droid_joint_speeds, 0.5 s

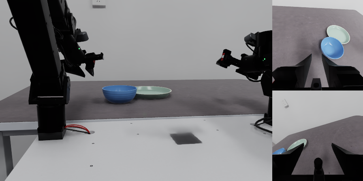R joints -6 0 1 -8 -14 17, 237 -285 139, 98 14 -16, 9 -94 -33, 93. L joints -3 55 28 -18 19 7, 274 237 112, 65 -35 -67, -34 -93 15, 33. Camera -495 183 196, 97 -15 -19, -16 -99 1

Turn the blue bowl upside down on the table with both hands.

[0.00, 0.00, 0.00, 0.00, 0.00, 0.00, 0.00, -0.01, 0.08, 0.04, -0.02, 0.01, 0.01, 0.66]
